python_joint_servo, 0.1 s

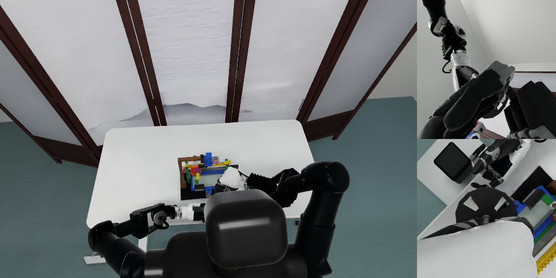R joints 131 -21 -53 122 -52 -27 -11, 323 -39 183, -14 20 -97, 70 71 5, 7, tips -18 145 183, -14 174 188, -25 143 149, -46 148 144, -68 151 138. L joints -36 33 -10 -89 -5 -21 8, 264 -8 133, 7 -80 59, 40 -52 -76, 21, tips 45 120 189, 45 182 194, 49 130 149, 69 134 140, 89 138 129. Camera -104 41 1182, 57 -2 -82, -4 -100 -1
right.servo_j([2.292, -0.362, -0.926, 2.128, -0.913, -0.469, -0.193])
right.gripper.move(0.007)
right.move_thumb(-0.018, 0.145, 0.183)
right.move_index(-0.014, 0.174, 0.188)
right.move_middle(-0.025, 0.143, 0.149)
right.move_ring(-0.046, 0.148, 0.144)
right.move_little(-0.068, 0.151, 0.138)
left.servo_j([-0.629, 0.571, -0.180, -1.558, -0.093, -0.367, 0.137])
left.gripper.move(0.021)
left.move_thumb(0.045, 0.120, 0.189)
left.move_index(0.045, 0.182, 0.194)
left.move_middle(0.049, 0.130, 0.149)
left.move_ring(0.069, 0.134, 0.140)
left.move_little(0.089, 0.138, 0.129)

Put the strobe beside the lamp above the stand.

right.gripper.move(0.000)
left.servo_j([-0.569, 0.561, -0.182, -1.574, -0.331, -0.352, 0.193])
left.gripper.move(0.027)
left.move_index(0.045, 0.181, 0.194)
left.move_middle(0.049, 0.130, 0.148)
